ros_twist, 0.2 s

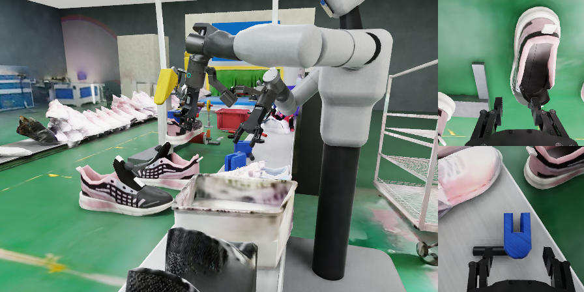R 327 204 98, 31 57 -76, 88 -48 -1, 64. L 497 302 151, 24 -7 -97, 6 100 -5, 37. Camera 146 1144 328, 27 -93 -25, -96 -28 1

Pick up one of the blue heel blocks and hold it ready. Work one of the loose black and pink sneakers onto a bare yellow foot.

right_twist: {linear: {x: 0.006, y: -0.006, z: 0.000}, angular: {x: -0.02, y: -0.02, z: 0.00}}
right_gripper: {position: 0.064}
left_twist: {linear: {x: 0.008, y: 0.028, z: 0.004}, angular: {x: 0.24, y: -0.07, z: -0.21}}
left_gripper: {position: 0.037}
